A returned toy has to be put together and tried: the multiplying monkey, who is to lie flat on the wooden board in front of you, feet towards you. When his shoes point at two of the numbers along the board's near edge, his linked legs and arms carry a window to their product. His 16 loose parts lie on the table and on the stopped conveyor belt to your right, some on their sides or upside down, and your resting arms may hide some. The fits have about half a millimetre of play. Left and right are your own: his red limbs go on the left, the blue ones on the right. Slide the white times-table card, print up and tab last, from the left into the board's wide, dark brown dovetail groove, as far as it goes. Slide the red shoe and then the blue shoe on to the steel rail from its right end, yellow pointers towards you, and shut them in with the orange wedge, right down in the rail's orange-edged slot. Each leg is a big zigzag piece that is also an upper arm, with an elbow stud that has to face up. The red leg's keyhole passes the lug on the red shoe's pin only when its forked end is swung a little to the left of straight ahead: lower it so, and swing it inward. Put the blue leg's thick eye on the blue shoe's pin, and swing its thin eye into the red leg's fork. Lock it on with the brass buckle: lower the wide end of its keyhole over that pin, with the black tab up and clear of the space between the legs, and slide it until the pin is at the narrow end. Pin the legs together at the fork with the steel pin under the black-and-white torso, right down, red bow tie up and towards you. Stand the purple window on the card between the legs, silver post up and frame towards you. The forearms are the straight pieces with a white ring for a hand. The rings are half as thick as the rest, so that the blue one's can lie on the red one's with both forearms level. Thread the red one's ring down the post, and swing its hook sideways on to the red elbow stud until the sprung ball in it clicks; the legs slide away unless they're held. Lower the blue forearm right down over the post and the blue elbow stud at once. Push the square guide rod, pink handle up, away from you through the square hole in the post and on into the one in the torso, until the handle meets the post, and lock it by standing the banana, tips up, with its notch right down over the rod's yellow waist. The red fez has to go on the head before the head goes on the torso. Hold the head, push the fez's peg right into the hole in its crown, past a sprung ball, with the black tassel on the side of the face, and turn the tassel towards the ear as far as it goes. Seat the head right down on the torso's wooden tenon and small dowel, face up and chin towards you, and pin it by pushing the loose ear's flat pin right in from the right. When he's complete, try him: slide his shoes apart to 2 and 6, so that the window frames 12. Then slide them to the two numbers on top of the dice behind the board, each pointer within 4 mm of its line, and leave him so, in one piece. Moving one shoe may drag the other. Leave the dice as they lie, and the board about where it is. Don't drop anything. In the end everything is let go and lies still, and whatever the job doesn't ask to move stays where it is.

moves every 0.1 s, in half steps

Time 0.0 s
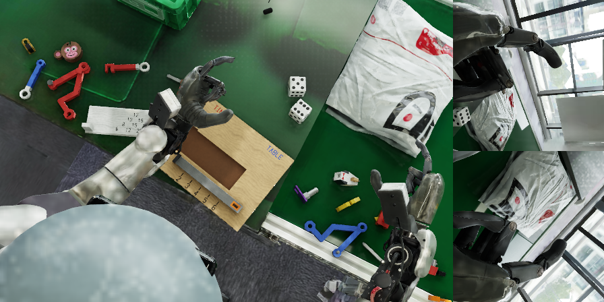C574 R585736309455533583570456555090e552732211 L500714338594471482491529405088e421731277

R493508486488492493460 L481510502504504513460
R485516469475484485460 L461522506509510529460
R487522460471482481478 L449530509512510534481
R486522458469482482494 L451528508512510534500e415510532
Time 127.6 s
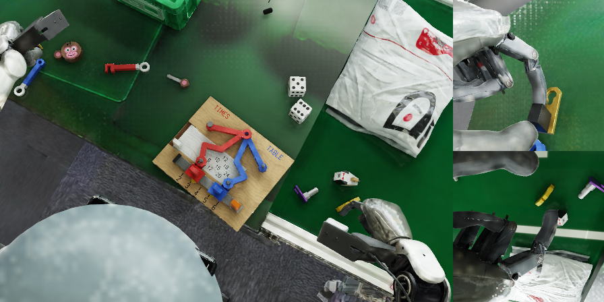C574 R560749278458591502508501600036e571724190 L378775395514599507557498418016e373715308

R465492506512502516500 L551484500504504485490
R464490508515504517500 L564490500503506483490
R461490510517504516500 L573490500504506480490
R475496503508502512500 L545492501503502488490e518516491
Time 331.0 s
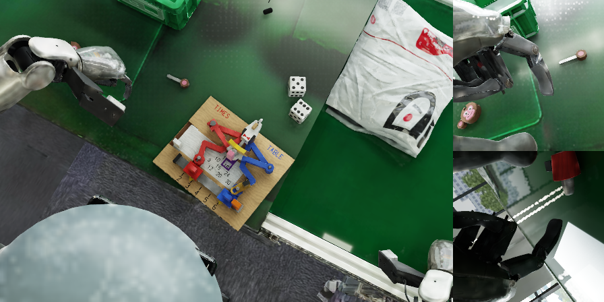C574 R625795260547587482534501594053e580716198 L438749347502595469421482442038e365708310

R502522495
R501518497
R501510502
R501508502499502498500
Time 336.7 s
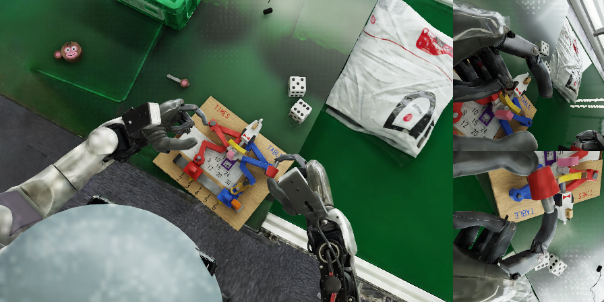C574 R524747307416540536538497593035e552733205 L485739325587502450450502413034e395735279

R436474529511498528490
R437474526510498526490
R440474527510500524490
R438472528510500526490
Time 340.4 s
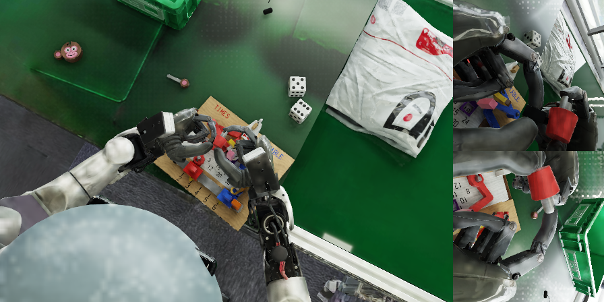C574 R498735319408498539539497592035e532734219 L492740321587497450450503413009e401735276

L500504500501500502495
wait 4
R500498500501498502519
R500498500501498502519
R500498500500500500515
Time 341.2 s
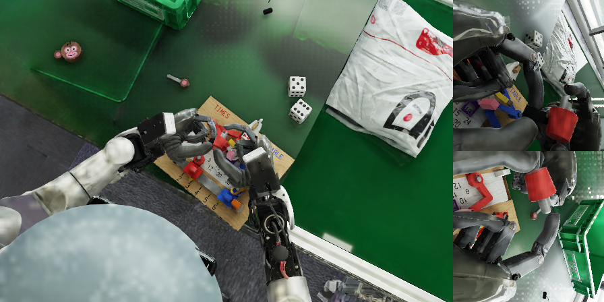C574 R498735319408497538538497592043e533734219 L492741321587498450450502413009e401735277

R500500500500500500505
hold
hold
hold
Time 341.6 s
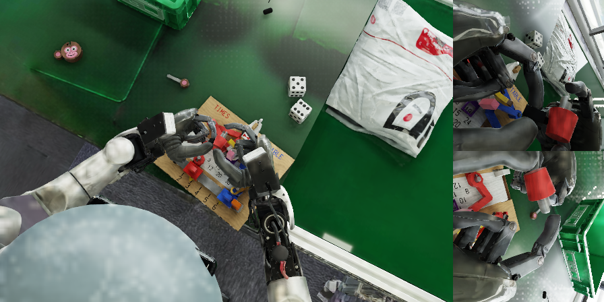C574 R498735319408497538538497592045e533734219 L492741321587498450450502413009e401735277

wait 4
L500468500507498501495
L500438500514498502495
L497428499517498503495
L498460501510498502495
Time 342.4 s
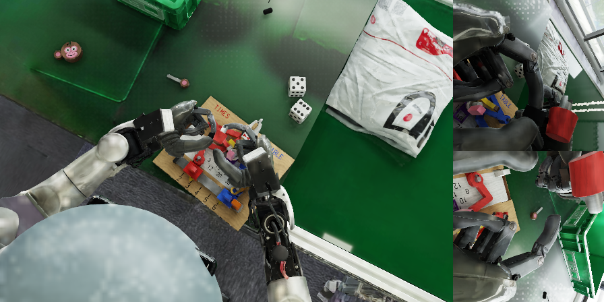C574 R498735319408497538538497592045e533734219 L493729321587503451451510413009e399736276

R517502494 L498474501520496504495
R533502486 L498472501533492508495
R543504484496502502500 L498472501537492507495
R540506481492502506500e531504476 L501482502537494507495
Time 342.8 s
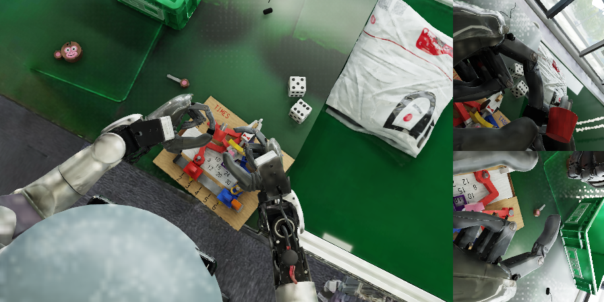C574 R504735317408496538538499592045e536734217 L492724321589518458454527415009e397735278

R523508484484502517500e517506476 L501488502537494507495
R510510489477500522500 L498490501537494507495
R498508492476500525493 L498494501537494509495e484494521
R497506493477502527493 L498496501537494509495e484494521
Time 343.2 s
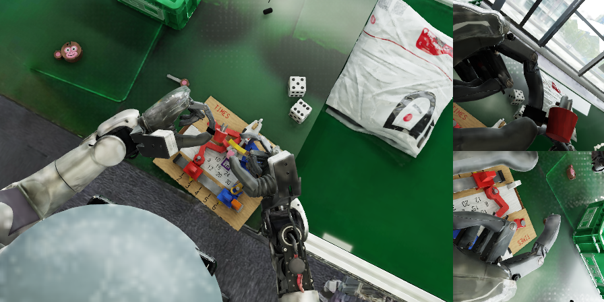C574 R506736315409487540537520591044e536736213 L492723321589533469456547423009e395734281

R490506494477500527500 L500498500539494508495
R490506494477500527500 L500500500538494506495
R491504495477500527500 L500502500537494507495
R491504495477502527500 L499502503537494507495
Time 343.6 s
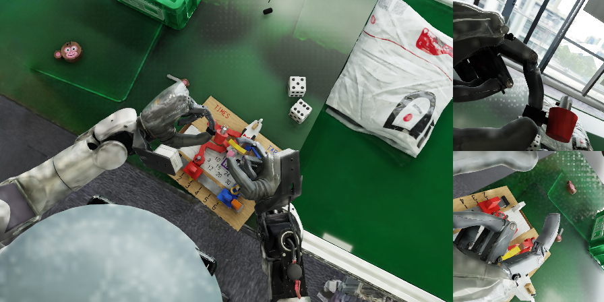C574 R505737314412478543532539586043e533737210 L492723321588544482456562435009e393734283

R495502498487502515500 L500504500537494507495
L500506500537494507495
L500510500537494507495
L499514503537494507495
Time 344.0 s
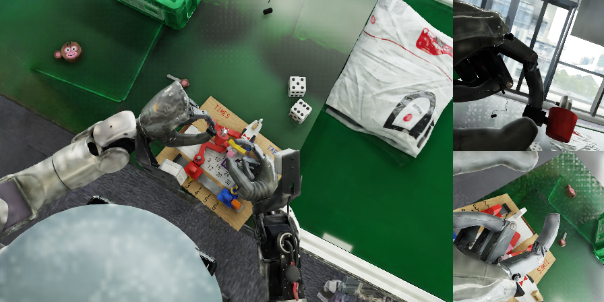C574 R504738314414475544530546584043e531737209 L492724321586551502455577455009e391733285

L498524501528496507495
Re513498500 L500528500515496504495
Re516498501 L501528502511498504495
L502524499508498503495e498498505
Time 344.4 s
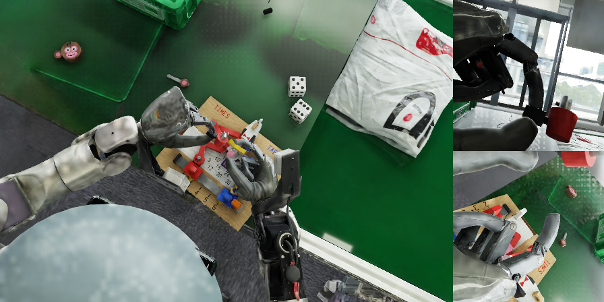C574 R504738314414475545530546583043e532737209 L492729321584553510454581464009e391733285

L500516500507498501495
L499514503505498502495
L499512503505500502495
L500512500505500502495
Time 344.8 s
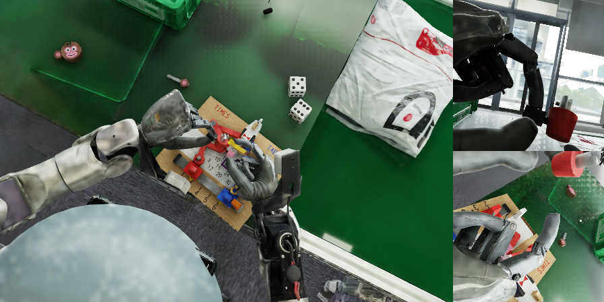C574 R504738314414475545530546584043e533737209 L492732321584553513453582467009e391733285

L500512500505498502495
L500512500504498500495
L500508500
hold
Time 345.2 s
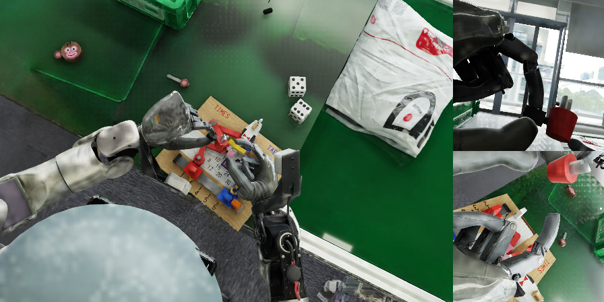C574 R504738314414475545530546584043e533737210 L492733321584553515453583469009e391733285

hold
hold
R487494506500500500494
R478492510498498501494
R474490510
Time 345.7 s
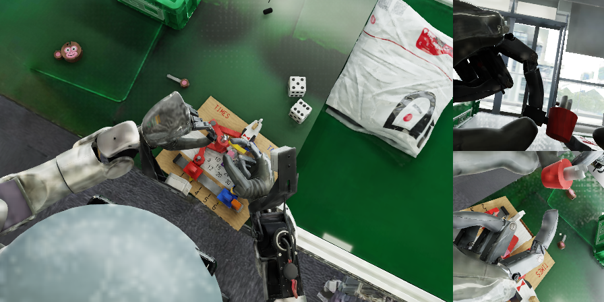C574 R502737315414475544529546583037e532737211 L492734321584553515453583468009e391733285

R482492509
R484494508
R486496507
R486496507
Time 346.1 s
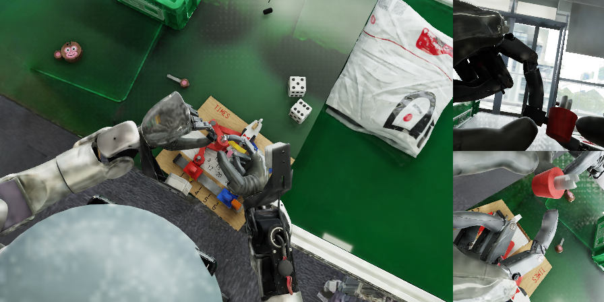C574 R499736316414475544529547584037e530736212 L492734321584553515453583468009e391733285

R486496507e509496509
R491498504e513496509
R495500504
R494500505
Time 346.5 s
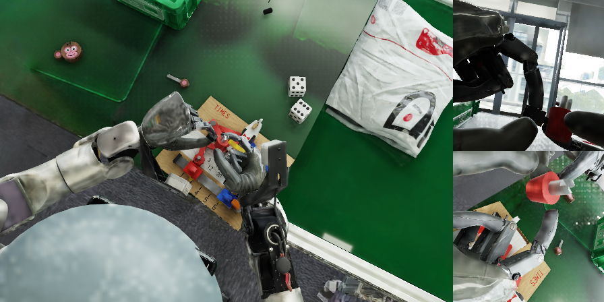C574 R497735317414475544529547583037e531736214 L492734321584553515453583468009e391733285

R493498503497500499466
R496498502499500498466
R497500499500500500485
R497500499500500500485
R497500499500500500485
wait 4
L500500500500500500518
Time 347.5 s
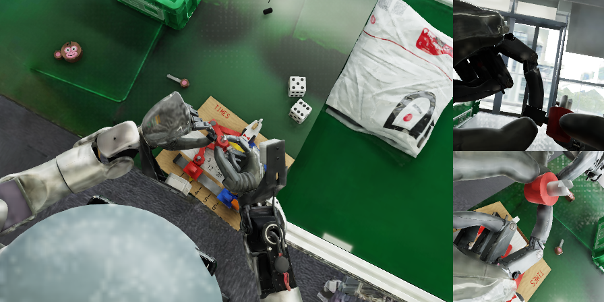C574 R497735318414476545530547583020e531736214 L492734321584553515453583468009e391733285

L500500500500500500518
L500500500500500500511
hold
hold
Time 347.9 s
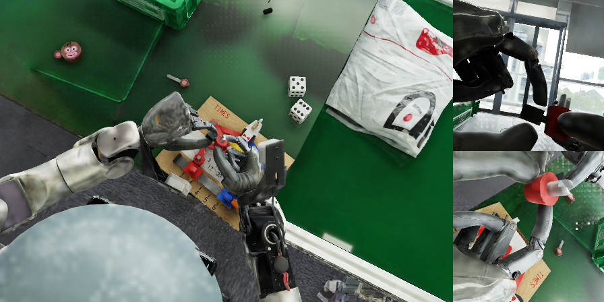C574 R496735318414475545530547583020e531736214 L492734321584553515453583469019e390733285

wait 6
L486490498
L471480494
L455478499501498502500
L450482502500498504500
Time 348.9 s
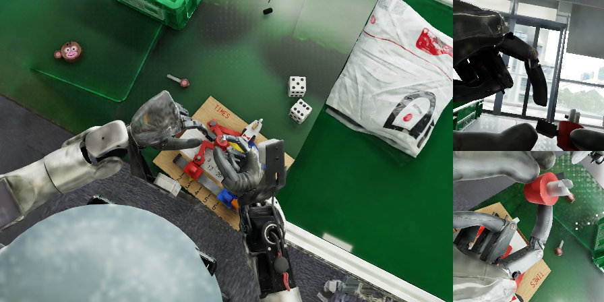C574 R496735318414475545530547583020e531736214 L486730320583553515453582468019e384732285

L445502520500492513540
L447522537501488520540
L448528543501488520532
L449528542499486521517
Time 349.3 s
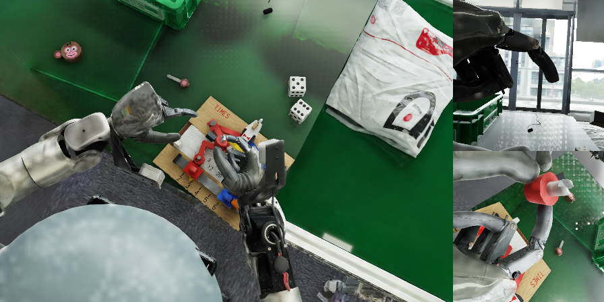C574 R497735318414475545530547583020e531736214 L475733327574563521445576464065e376729286

L448528543499486521509
L449526542499486521500
L448528545500486522500
L449528542499486521500
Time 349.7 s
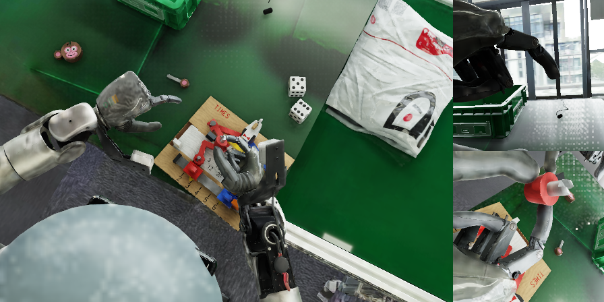C574 R497735318414475545530547583020e531736214 L465739336561574527439566457068e369726288

L450526544501486520500
L450528544499488521500e470476521
L447530546500486522500e471474523
L448528545502486521500
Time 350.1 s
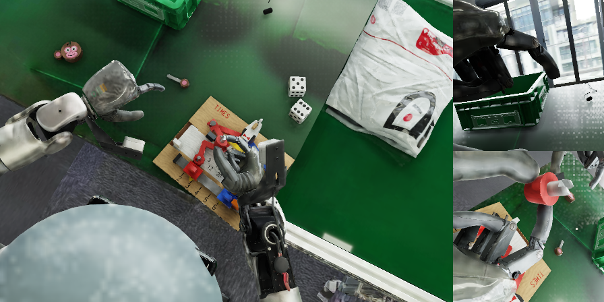C574 R497735318414475545530547583020e531736214 L455745345547583532434556451068e364722291

L450526544500488522500
L449526547500486522500
L450524549501486520500
L449526547501486520500
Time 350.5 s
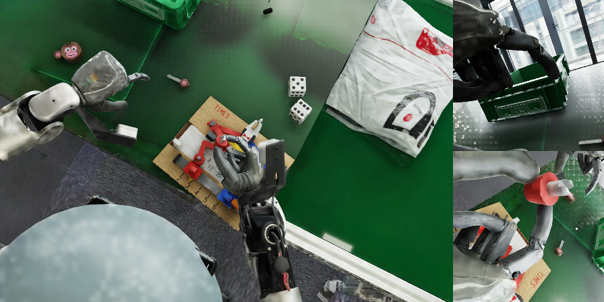C574 R497735318414475545530547583020e531736214 L445751354530589534431546444068e361719293

L447524548502486521500
L449524547500486522500
L451524546499486521500
L452524548501486520500
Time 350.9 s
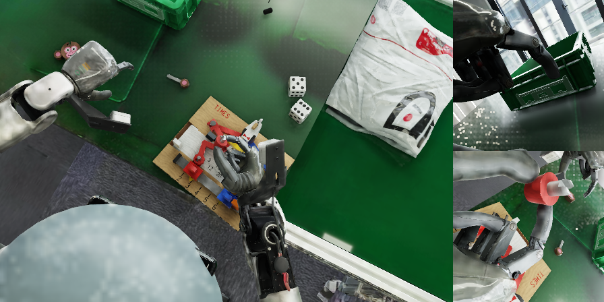C574 R497735318414475545530547583020e531736214 L435757363513592536431534437068e361717296

L451526546502486521500
L451526546502486521500e501484524
L449524547499486521500e503484525
L449522547499488521500
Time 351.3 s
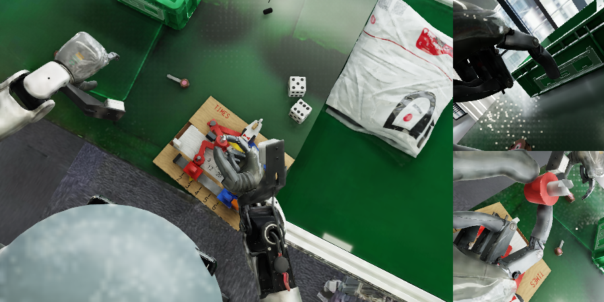C574 R497735318414475545530547583020e531736214 L424763372495593536433523429069e361715300

L451524546501488520500
L451526546501486520500
L455526544499486521500
L456524546499486521500
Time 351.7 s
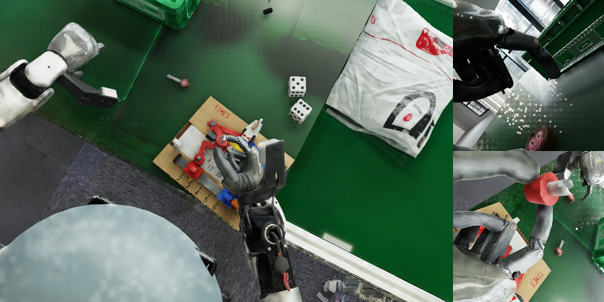C574 R497735318414475545530547583020e531736214 L414769381477591534438513423069e365714304

L456524546501488520500
L460522542500488518500
L477512527499492512500
L484508521500494509500
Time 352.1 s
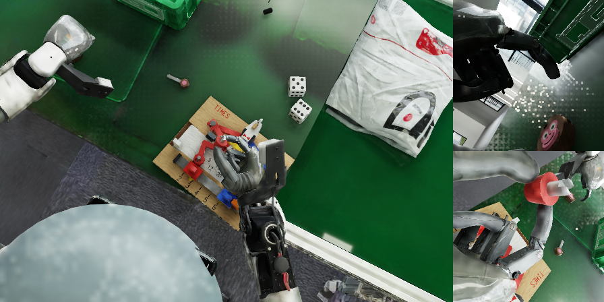C574 R497735318414475545530547583020e531736214 L406773388464588531442506418069e370713308

L479512521500494509500
L479512521500494509500
L486508518501496506500
L491506513500498504500
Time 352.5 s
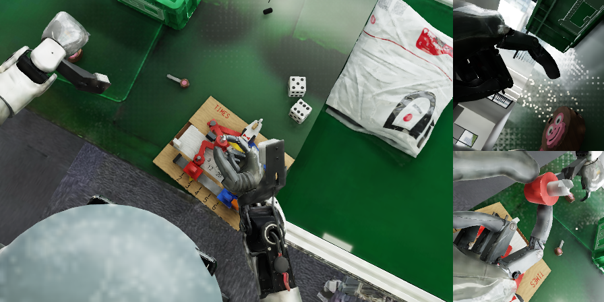C574 R497735318414475545530547583020e531736214 L402776391458586529445502416069e373713310

L492504511500498504500e507488514
L494502510e505488515
L488500512503498505500
L488500512
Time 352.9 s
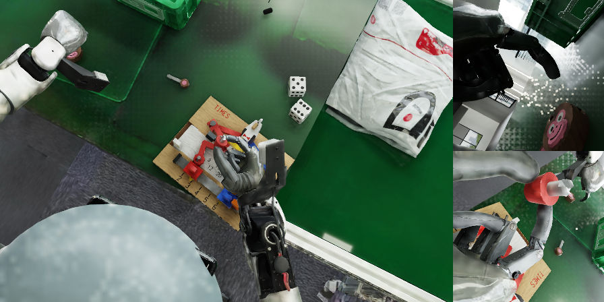C574 R497735318414475545530547583020e531736214 L400777393455585529447501415069e374712312

L494502510499498503500
L495502507499498503500
L498502505
hold
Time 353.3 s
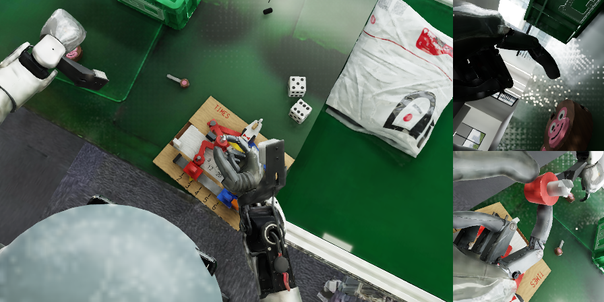C574 R497735318414475545530547583020e531736214 L399777394453584528448499415069e376712313

hold
hold
hold
L497510504501500502494
L495518504501500502494
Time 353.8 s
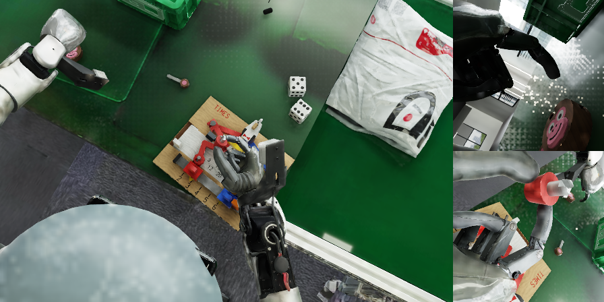C574 R497735318414475545530547583020e531736214 L399779394453583528448499415069e377712313

L496520502
L497516504
L499510503
L501506502
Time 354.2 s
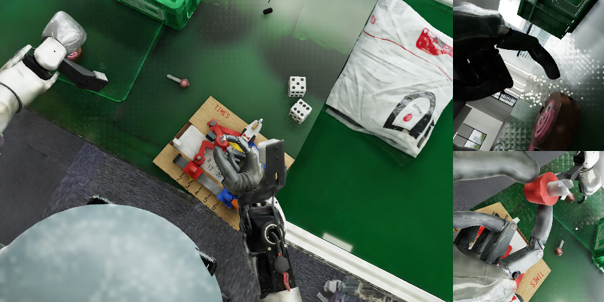C574 R497735318414475545530547583020e531736214 L398781395453583528448499415068e381712314

L499508503
L496510502
L498510501
L498510501
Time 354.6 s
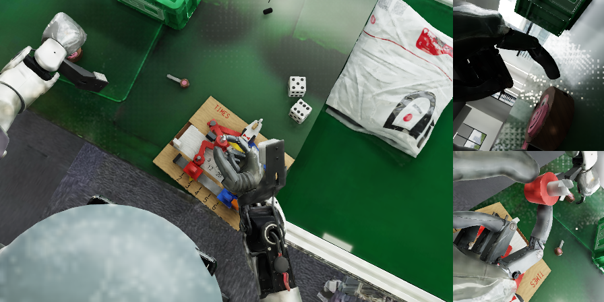C574 R497735318414475545530547583020e531736214 L397784395453583528448499415068e383713314

L501506502
L501502502502500499460
L501498502502500499460
L497500499500498500460
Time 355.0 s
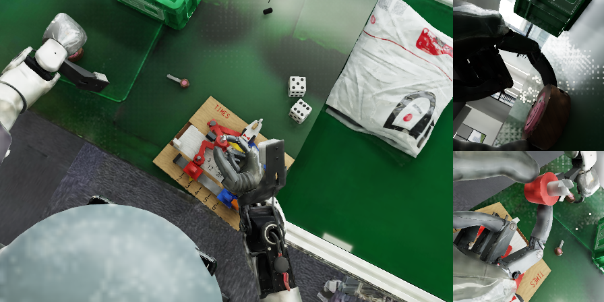C574 R497735318414475545530547583020e531736214 L398784396453583529447500415051e384713315

L497500499500498500460
L497500499500498500460
hold
hold
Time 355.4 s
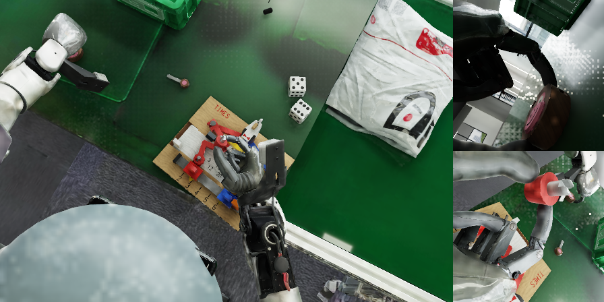C574 R497735318414475545530547583020e531736214 L398784395453583529448500415051e384713314

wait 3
R501506502506498486490 L500476500
R501512502513498472490 L500452500
R504512503513498472490 L513442489496500495490
R504510503512498474490 L526444476489500490490
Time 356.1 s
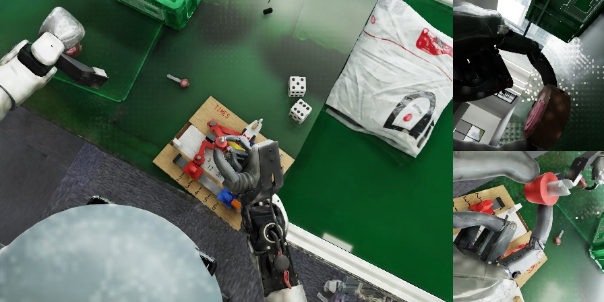C574 R497737318410487542535535587020e534735215 L400775393455586525449498414051e375711313

R504508503509498478490 L527454478489500490490
R502508504508498480490 L530460474488500488490
R502508504509498478490 L541460465483498484490
R504508503509498478490 L543458464481498483490
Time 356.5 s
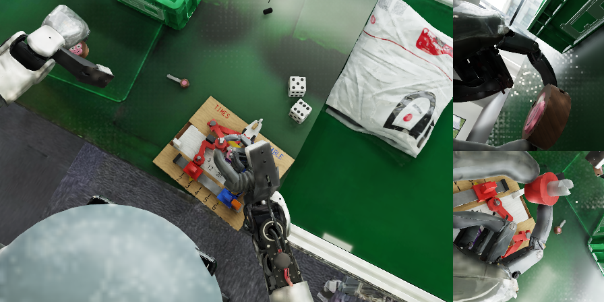C574 R497739318408499540539524589020e537734217 L407766387464592514450493414051e370709312

R504508503510500480490 L542458467481498485490e485484505
R504510503509500478490 L543456466483498484490e489486505
R501508502509498478490 L542454468484500485490
R504508503509498478490 L544456467483498484490
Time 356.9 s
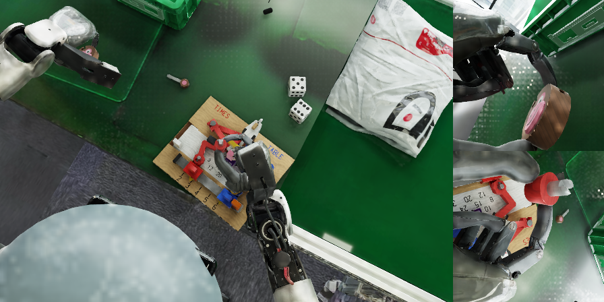C574 R497741318409511540541511591020e539734218 L416758379474597500450487414051e368707313

R504508503509498478490 L546456467483498484490
R504508503509498478490 L548456466482498482490
R503508501512498479490 L548458466482498482490
R503508501512500479490 L548456466483498484490
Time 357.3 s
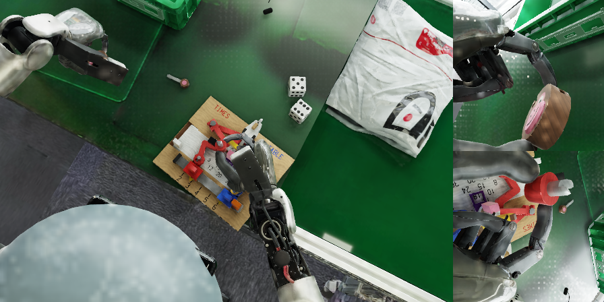C574 R498743318411522540540498591020e541733219 L425749372486598486450481415051e370708313

R502508504509500478490 L548458466483498484490
R501506502509498478490 L550456465482498482490e514502506
R501504502509498478490 L550456465482498482490e514500506
R501504502509498478490 L544456467483498484490
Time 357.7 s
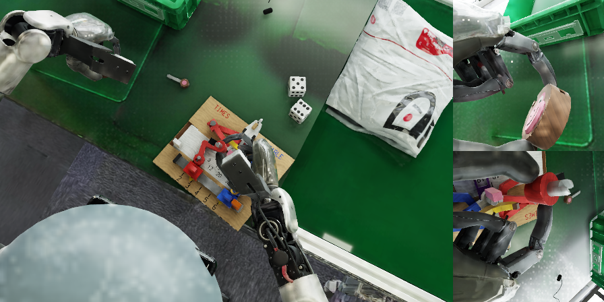C574 R498745319415534541538485591020e543732220 L434740364498596472450475417051e373709314

R496492502508498485490 L548456466482498482490
R492482502505500491490 L550458465482498482490
R489476501505500491490 L549458463482498482490e460436533
R494484501504500494490 L551458462482498482490e423380553
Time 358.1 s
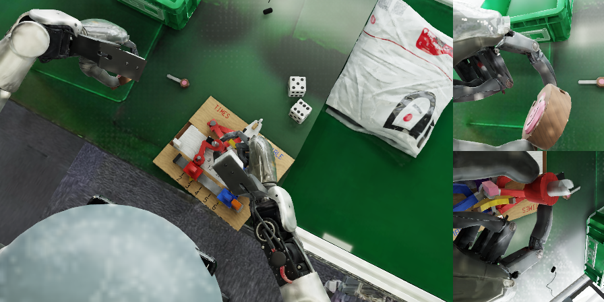C574 R496742319418539542536480591020e544731221 L446731356513590459446472421051e375707316

R500494500 L525460470482494491490e435376549
L526456472481494489490e468408535
L536454474485496487490
L544456467483498484490
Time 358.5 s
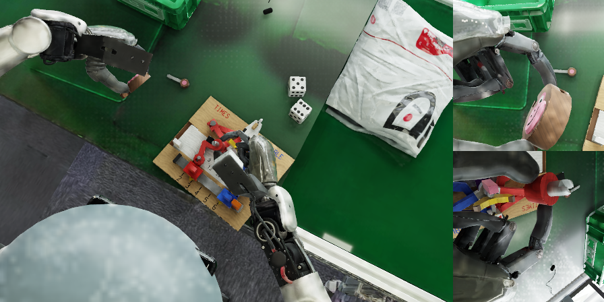C574 R496742319418539542536479591020e544731221 L454723348523581447445465424051e368690323

L541462469486498485490
L542470467483498484490
L548474461478496482490
L540484467482498486490
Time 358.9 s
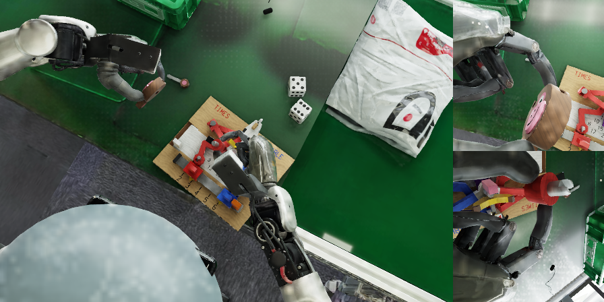C574 R496742319418539542536479591020e544731221 L462717341534570437443462427051e370688325

L541494465483498484490e512494507
L551498458477494480490e514498506
L534500468483498488490
L535508467482498486490
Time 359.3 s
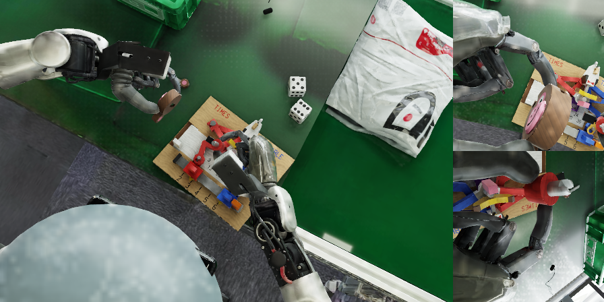C574 R496742319418539542536479591020e544731221 L470716334543556429441459431051e372689325

L547520459477494480490
L534520466482498486490
L530522470483498488490e517520498
L535526472480496487490e520524495
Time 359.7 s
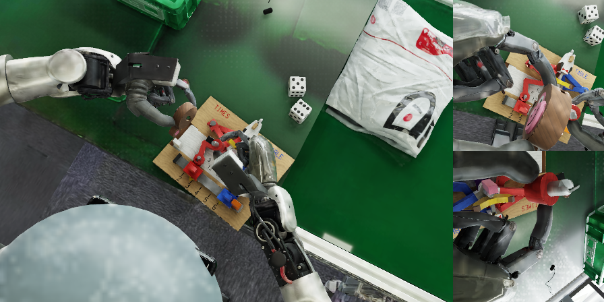C574 R496742319418539542536479591020e544731221 L478720328551541424438456435051e375694324

L533530466481498489490
L519516480489498492490
L515514484490498494490
L518514487490496494490
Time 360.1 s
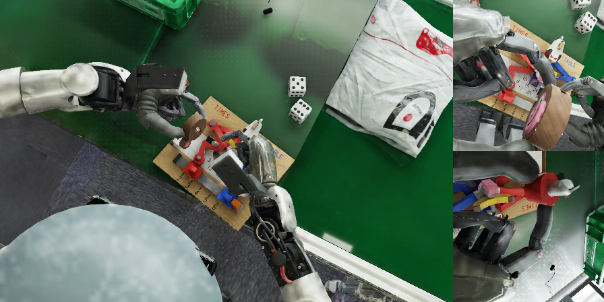C574 R496742319418539542536479591020e544731221 L482724324554531422437454438051e378699323

L519514484490498494490
L515510486492498493490
L513510489493498495490
L509508491494498496490
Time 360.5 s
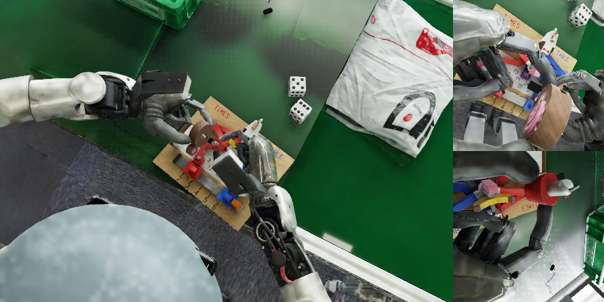C574 R496742319418539542536479591020e544731221 L484726321557525421436454439051e380702321

L510506493
L510506493496500497490
L510506493496500495490e508520489
L507508492e506520488
